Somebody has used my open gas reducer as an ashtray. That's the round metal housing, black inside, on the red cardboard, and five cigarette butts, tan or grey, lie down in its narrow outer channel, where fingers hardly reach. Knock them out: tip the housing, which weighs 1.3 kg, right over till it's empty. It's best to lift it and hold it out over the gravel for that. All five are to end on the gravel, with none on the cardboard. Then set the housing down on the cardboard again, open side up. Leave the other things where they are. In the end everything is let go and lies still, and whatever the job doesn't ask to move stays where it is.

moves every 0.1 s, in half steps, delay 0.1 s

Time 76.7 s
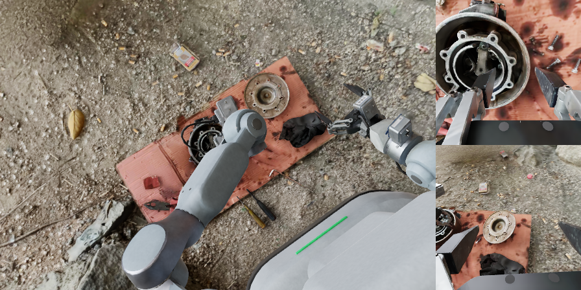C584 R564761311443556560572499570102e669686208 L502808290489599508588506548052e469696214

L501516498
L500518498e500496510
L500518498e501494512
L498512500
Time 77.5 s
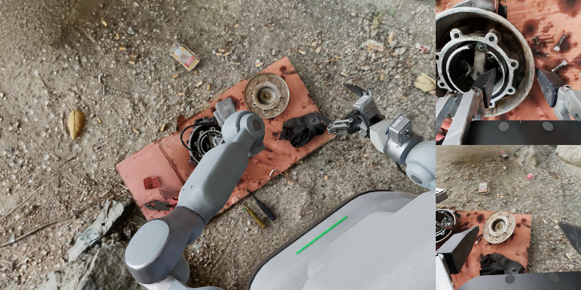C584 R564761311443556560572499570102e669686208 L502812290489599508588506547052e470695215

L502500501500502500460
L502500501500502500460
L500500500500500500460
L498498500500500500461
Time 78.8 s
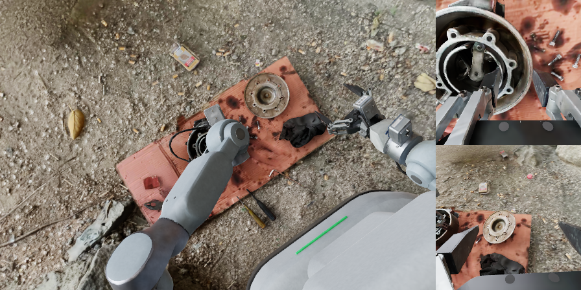C584 R564761311443556560572499570102e669686208 L500808288508598517589485544040e460689205

L482466502517504471490
L482464500518502473490
L482462500517502471490e464456462
L480458501517504471490e466454469
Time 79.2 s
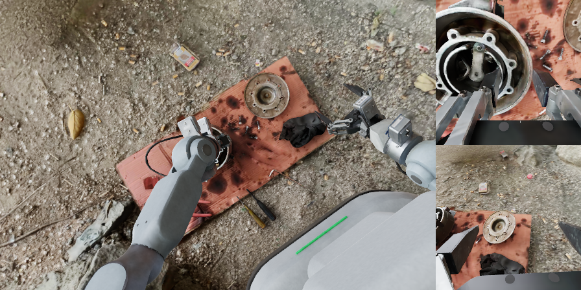C584 R564761311443556560572499570102e669686208 L497802285529592527584462539040e453682195

L476454504518504473490
L477460506513502478490
L483466506510500483490
L495476514508500490490
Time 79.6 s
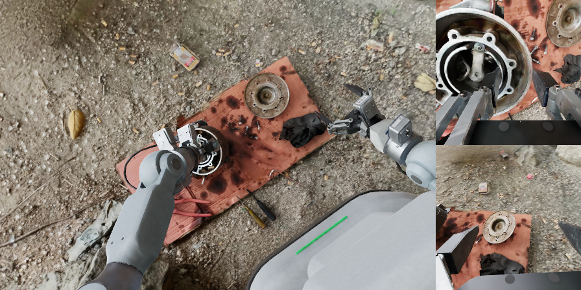C584 R564761311443556560572499570102e669686208 L493798283541585532579449535039e449677191

L500482516505500497490e492484510
L504484517e493486514
L509482518
L511482520505500497490
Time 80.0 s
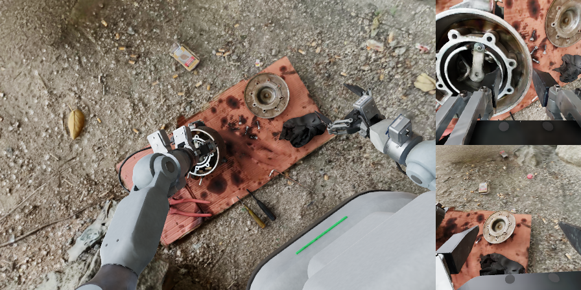C584 R564761311443556560572499570102e669686208 L492798283541585532579449534039e448675190

L511484518
L508488515
L502492510
L500494506
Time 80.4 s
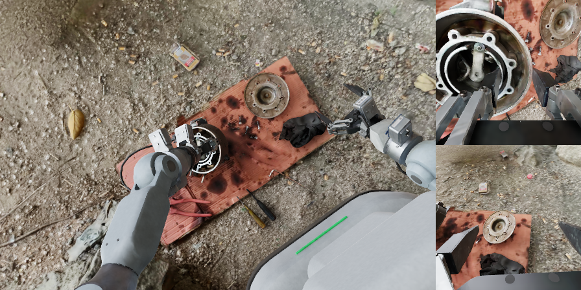C584 R564761311443556560572499570102e669686208 L494796285542584534578447533039e448675191

L499496504
hold
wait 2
L497498503500498498490
L496494507501496496490
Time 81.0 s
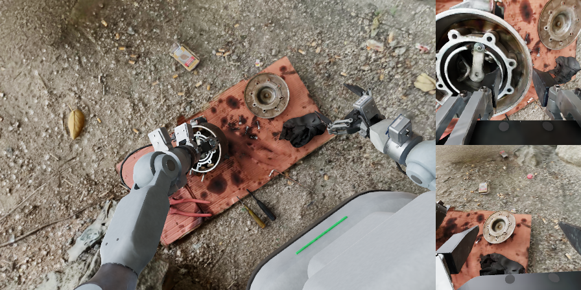C584 R564761311443556560572499570102e669686208 L494795285543584534578447534039e448675191

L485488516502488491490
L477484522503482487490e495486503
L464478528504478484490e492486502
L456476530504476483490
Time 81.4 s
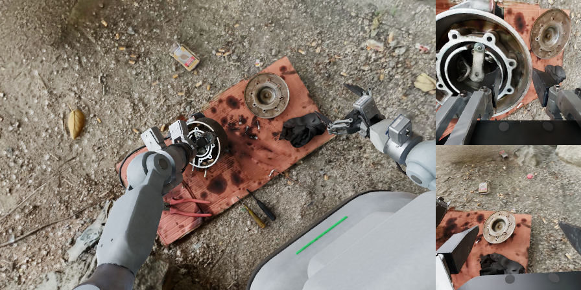C584 R564761311443556560572499570102e669686208 L491791290546578541568439540039e447674190

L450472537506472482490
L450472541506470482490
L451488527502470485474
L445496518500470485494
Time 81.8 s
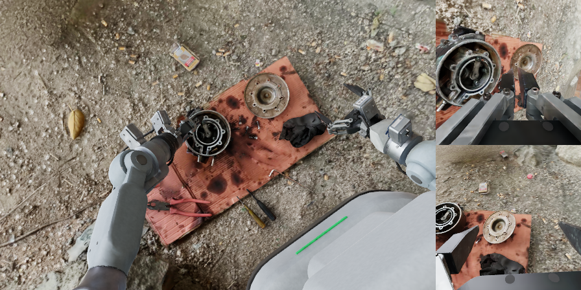C584 R564761311443556560572499570102e669686208 L481781303546567558546426549000e447674189

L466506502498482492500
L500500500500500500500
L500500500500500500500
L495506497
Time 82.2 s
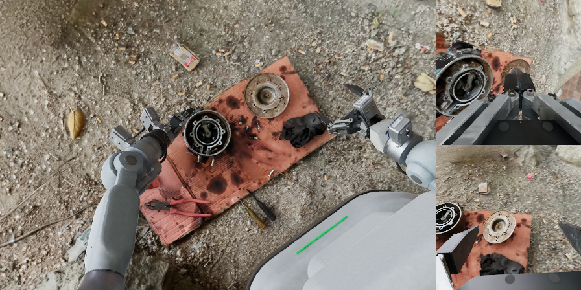C584 R564761311443556560572499570102e669686208 L479777307546563563541422548000e447674188

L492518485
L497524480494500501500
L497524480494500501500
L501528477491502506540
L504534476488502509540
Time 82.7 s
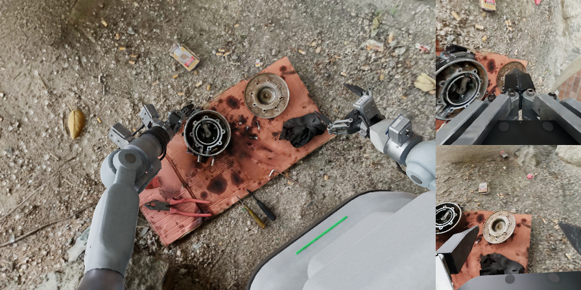C584 R564761311443556560572499570102e669686208 L478777307544564562542424549007e447674189

L517536479483504516540
L524542482479506522527
L539542482475510525514
L536544481474508527506
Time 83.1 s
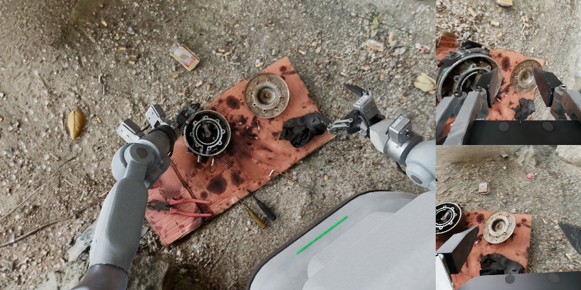C584 R564761311443556560572499570102e669686208 L482785305534580550555440558052e447673194

L536542479476508527500
L535542477473510525500
L532544478474508527500
L531542482474508527500
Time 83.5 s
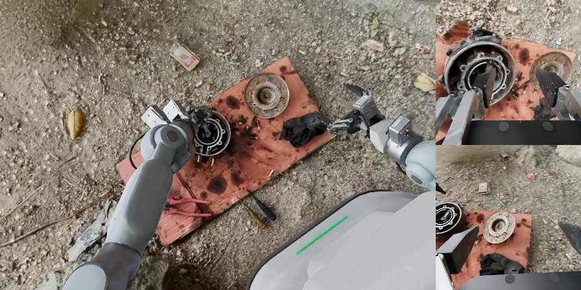C584 R564761311443556560572499570102e669686208 L488791303519592534567462564052e450675204

L531546476474508527500
L526544479474508529500
L512532483483506516500
L511528485487504514500
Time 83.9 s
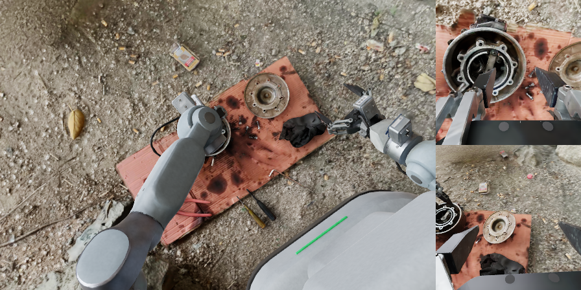C584 R564761311443556560572499570102e669686208 L494797301506598521574481564052e456678216

L499532480482502519500
L518530483483506516500
L506524484489504513500e524520521
L497524480488502511500e521520511
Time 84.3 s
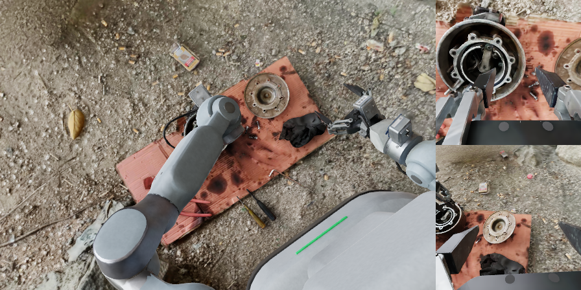C584 R564761311443556560572499570102e669686208 L496800300497599513577494563052e461680222

L504522483490502509500
L507520486490502511500
L502522485490502511500
L504522484490502511500
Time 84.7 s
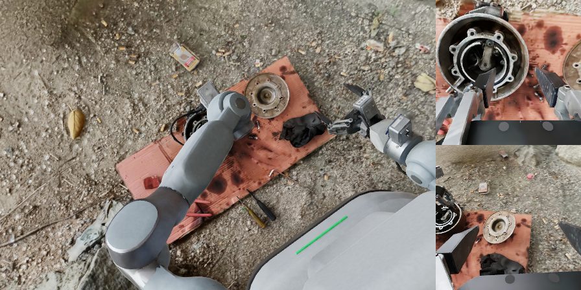C584 R564761311443556560572499570102e669686208 L498802300492599508578501563052e464682226

L498520482490502511500
L498514484493502506500
L494512485
L492510485
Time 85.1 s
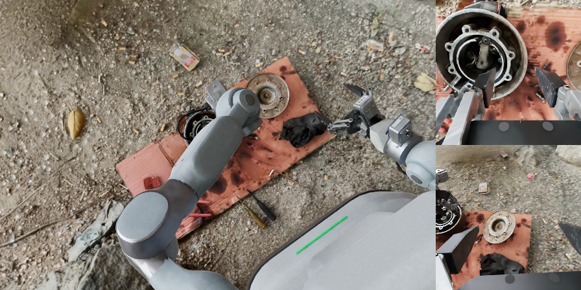C584 R564761311443556560572499570102e669686208 L499803300489599506578504562052e467683228

L494510485
L494510485
L494510485
L495506489
L497504495
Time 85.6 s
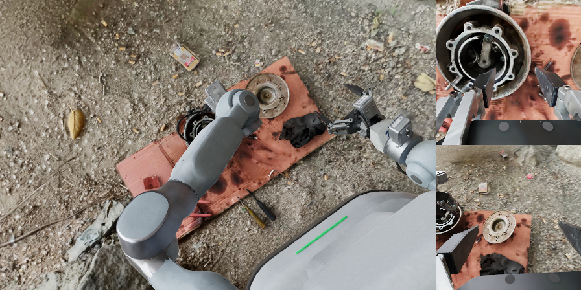C584 R564761311443556560572499570102e669686208 L498804298489599505578506562052e467683228

L497502497
hold
hold
hold
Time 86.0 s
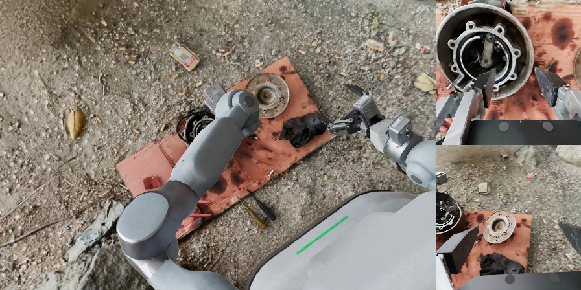C584 R564761311443556560572499570102e669686208 L498805298489599505578506562052e467684228

hold
L501502504
L500504508501502498500
L501510514503504497500
L498516517504504499500
L500512508
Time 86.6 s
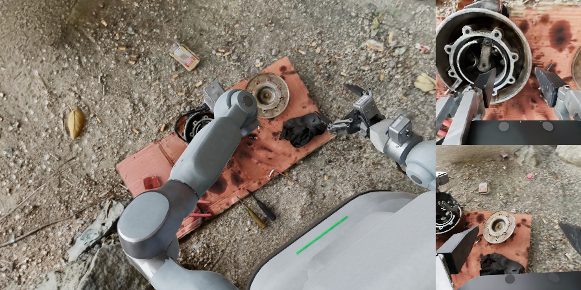C584 R564761311443556560572499570102e669686208 L498806300490599506580504560052e467684228

L501512504
L499514504
L499516504e511518493
L500510502e508516492
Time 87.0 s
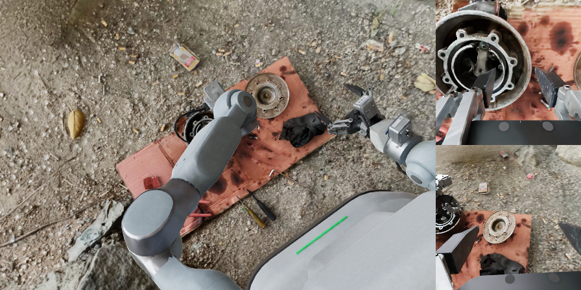C584 R564761311443556560572499570102e669686208 L497809300489599507580505559052e469685229

L502510501
L501510504
L501514504
L502508501
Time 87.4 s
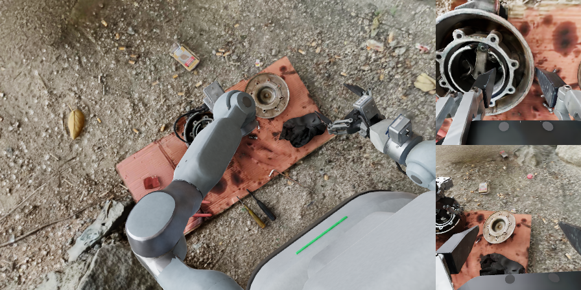C584 R564761311443556560572499570102e669686208 L497811300490599507580504560052e470687228

hold
hold
hold
L501500504501500498460
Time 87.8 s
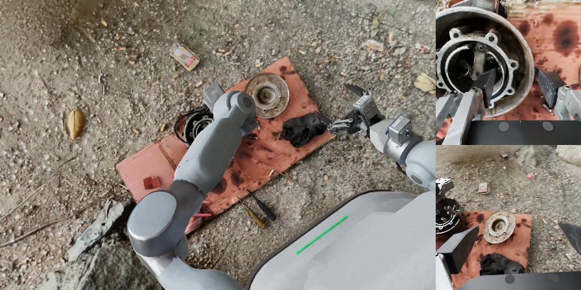C584 R564761311443556560572499570102e669686208 L498812300490599507580504560048e471688228

L501500506501500498460
L499500502500500500460
L499500502500500500461
L499500502500498500461
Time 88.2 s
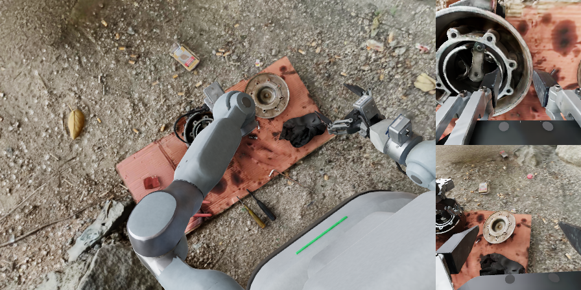C584 R564761311443556560572499570102e669686208 L498812300490599507580504560040e470688227

L499500502500498500461
L499498502
L499496502501500498490
L496490501504500491490e482502476
L494484500507502486490e473498466
L492478500510502483490
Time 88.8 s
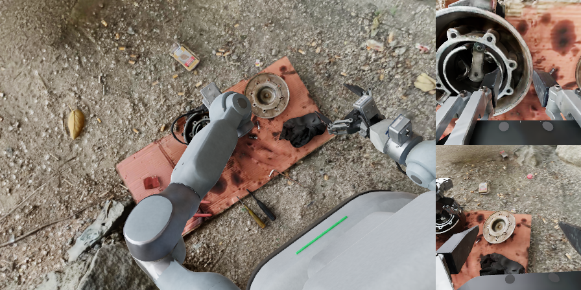C584 R564761311443556560572499570102e669686208 L497811300496600509580498560040e467687224

L490476500509502479490
L486472501511502477490
L484470500515500476490
L484470500517500475490
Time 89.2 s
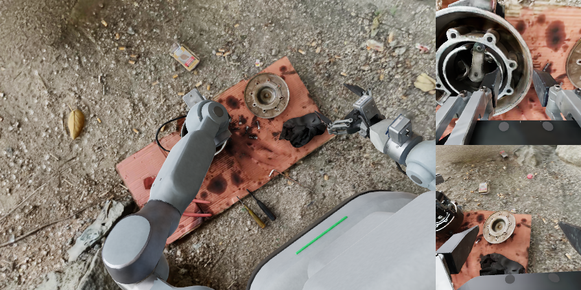C584 R564761311443556560572499570102e669686208 L495806299515597518579477557040e459684214

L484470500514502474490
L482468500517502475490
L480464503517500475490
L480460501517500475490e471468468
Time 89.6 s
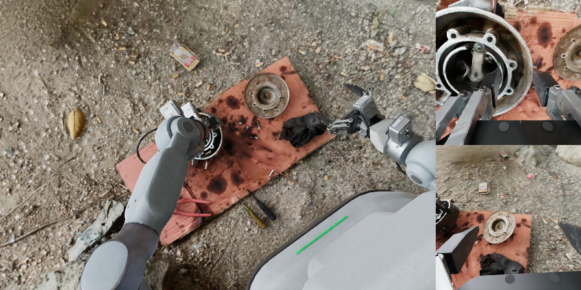C584 R564761311443556560572499570102e669686208 L491802296530592526575461554040e454680206

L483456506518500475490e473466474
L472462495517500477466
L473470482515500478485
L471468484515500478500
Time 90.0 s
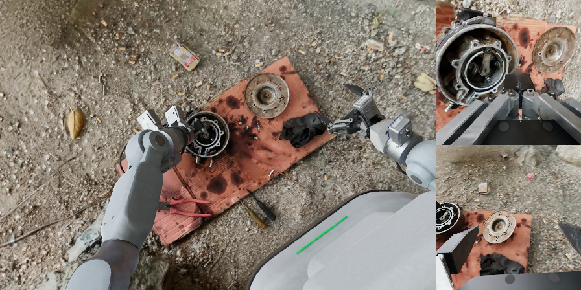C584 R564761311443556560572499570102e669686208 L488793296548579539564438546000e450676199

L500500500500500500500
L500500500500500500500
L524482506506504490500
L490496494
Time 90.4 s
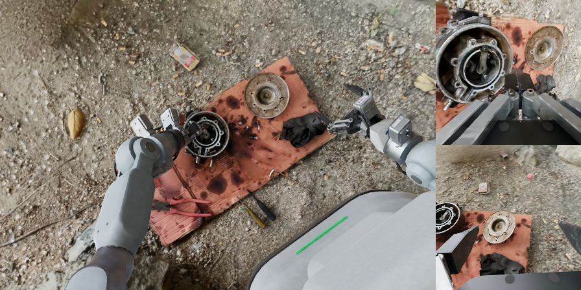C584 R564761311443556560572499570102e669686208 L487791296550577540563436544000e449676197

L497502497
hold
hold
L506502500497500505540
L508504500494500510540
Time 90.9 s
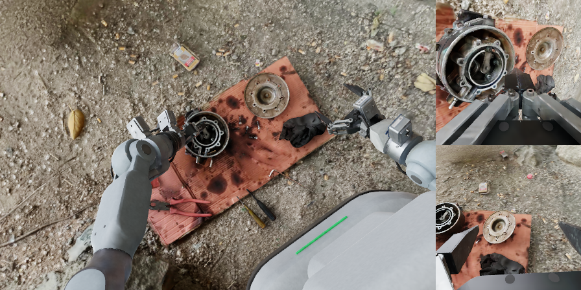C584 R564761311443556560572499570102e669686208 L487793295548579538565439546017e449675198

L518506506490502519540
L521510509486502526527e498480540
L533510510485502531514e503482553
L530514503482504533506
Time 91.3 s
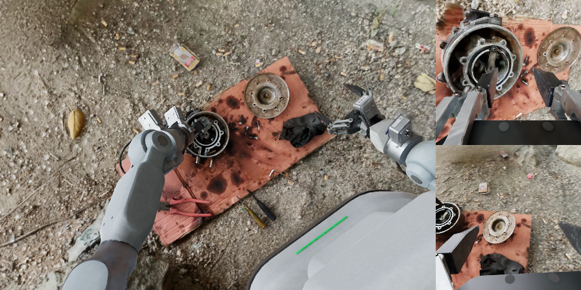C584 R564761311443556560572499570102e669686208 L489796296529591529575459552052e450674205

L532514502481504532500
L529512507483502531500
L520506505490502519500
L517506504492502516500
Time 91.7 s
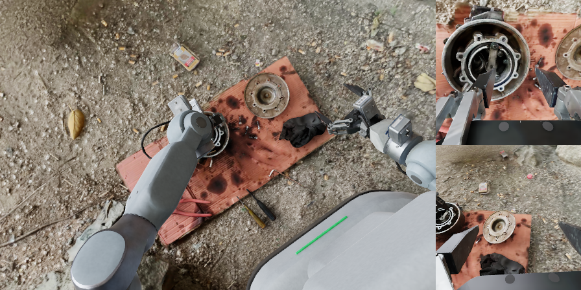C584 R564761311443556560572499570102e669686208 L495798297514597520581477553052e453675214

L504512501489500521500
L522510505490502519500
L509506502493500512500
L506508499492500510500
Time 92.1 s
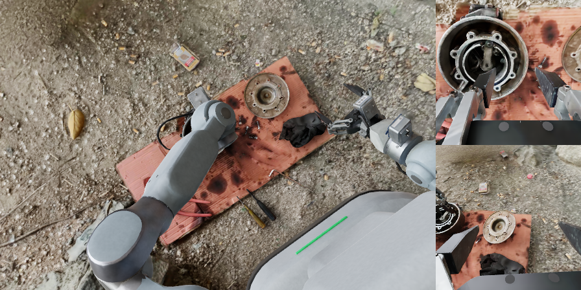C584 R564761311443556560572499570102e669686208 L496800298502599513584491554052e458677222

L504510499491498515500
L513510501490500517500
L512510499491500515500
L504506499496500507500
